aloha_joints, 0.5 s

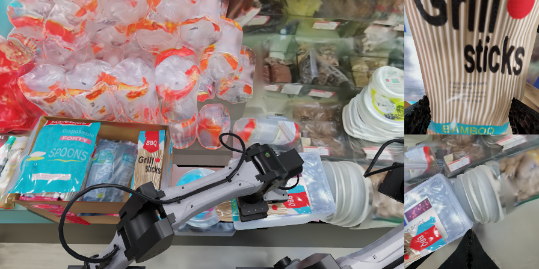R joints -59 79 91 -82 -21 -29, 198 -436 1013, 48 -10 -87, -41 -90 -12, 0. L joints -63 126 116 -82 1 16, 189 -142 847, -3 2 -100, -98 -20 3, 72. Camera -8 -20 1587, 48 -1 -88, 1 -100 1
[-1.093, 2.193, 2.025, -1.429, 0.025, 0.271, 0.77, -1.032, 1.372, 1.597, -1.425, -0.372, -0.513, 0.00]

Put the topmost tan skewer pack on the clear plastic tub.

[-1.090, 2.202, 2.001, -1.390, 0.042, 0.303, 0.66, -1.032, 1.372, 1.597, -1.425, -0.372, -0.513, 0.00]
